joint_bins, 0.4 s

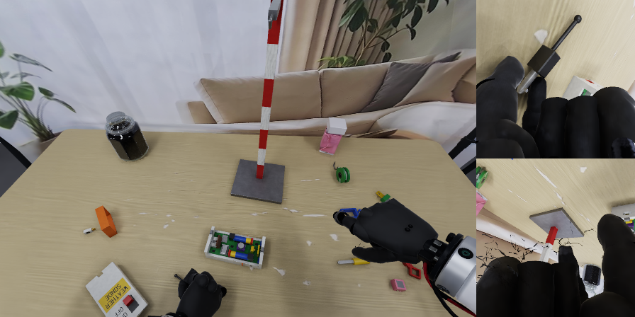R joints -109 15 61 -132 -31 20 -24, 342 -238 195, 9 40 -91, -95 -24 -20, 41, tips 3 -122 207, 14 -167 199, -4 -128 129, 4 -129 100, 23 -132 101. L joints 52 -43 19 -115 100 37 -40, 272 89 10, 14 22 -97, 86 -52 1, 20, tips -11 147 192, -1 166 184, -21 139 96, -6 135 87, 10 128 81. Camera 161 -12 621, 68 1 -74, 0 -100 -1

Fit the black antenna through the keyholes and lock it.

128 128 128 128 128 128 128 118 128 128 128 128 128 128 128 128 128 128 128 128 128 128 128 129 125 129 132 128 128 130 20 131 132 126 130 123 125 128 128 128 128 128 128 128 128 128
